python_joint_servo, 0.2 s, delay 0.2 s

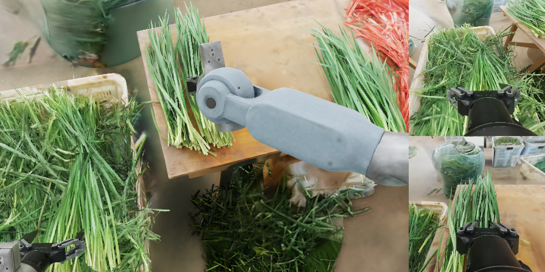R joints 20 90 -69 62 117 -23 48, 675 174 63, 61 22 -76, 35 -94 0, 22. L joints 0 14 88 -124 -87 -8 -25, 287 446 -20, 61 8 -79, 14 -99 0, 103. Camera 171 106 820, 42 5 -91, 12 -99 0
right.servo_j([0.346, 1.577, -1.196, 1.083, 2.042, -0.400, 0.837])
right.gripper.move(0.022)
left.servo_j([-0.008, 0.252, 1.536, -2.156, -1.523, -0.145, -0.440])
left.gripper.move(0.103)

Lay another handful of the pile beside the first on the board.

right.servo_j([0.337, 1.585, -1.196, 1.070, 2.034, -0.398, 0.828])
right.gripper.move(0.000)
left.gripper.move(0.104)
